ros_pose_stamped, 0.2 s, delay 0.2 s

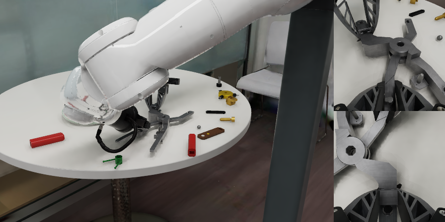R 447 -50 33, -10 24 -96, 94 34 -1, 22. L 406 55 21, -2 -81 -58, -100 2 1, 12. Camera -180 770 465, 53 -75 -39, -82 -58 0
right_pose: {position: {x: 0.4473, y: -0.0504, z: 0.0333}, orientation: {x: -0.570, y: -0.811, z: -0.072, w: 0.111}}
right_gripper: {position: 0.0222}
left_pose: {position: {x: 0.4057, y: 0.0549, z: 0.0212}, orientation: {x: 0.625, y: -0.634, z: 0.316, w: 0.328}}
left_gripper: {position: 0.0120}

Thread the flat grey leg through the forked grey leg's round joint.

right_pose: {position: {x: 0.4427, y: -0.0534, z: 0.0317}, orientation: {x: -0.633, y: -0.763, z: -0.081, w: 0.102}}
right_gripper: {position: 0.0000}
left_pose: {position: {x: 0.4188, y: 0.0581, z: 0.0194}, orientation: {x: 0.575, y: -0.679, z: 0.293, w: 0.349}}
left_gripper: {position: 0.0000}
